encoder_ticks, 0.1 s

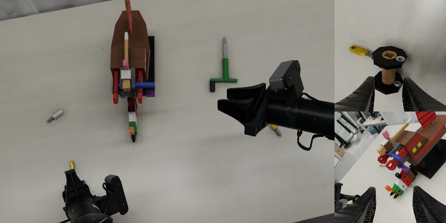R joints -3 81 -43 82 57 -81, 314 -134 246, 45 80 -38, 62 -59 -52, 39. L joints -57 91 -26 50 44 -20, 200 209 49, 45 32 -84, -86 -12 -50, 30. Camera 76 18 904, 33 -4 -94, -13 -99 0
2012,2965,1560,2985,2698,1131,39,1398,3086,1749,2619,2553,1816,30

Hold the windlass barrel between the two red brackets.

2012,2965,1560,2985,2698,1131,39,1420,3113,1759,2666,2521,1779,31
